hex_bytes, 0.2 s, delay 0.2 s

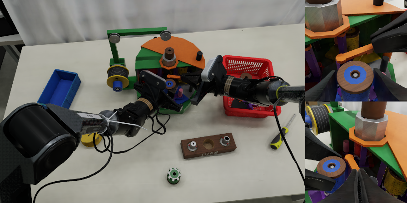R 92 585 432, -81 34 48, 51 0 86, 0. L 39 609 416, 52 38 77, 83 -3 -55, 39. Camera 716, -2 86 51, 100 2 0

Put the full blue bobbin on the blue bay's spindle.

800800800800800800FFF800800800800800800AE6
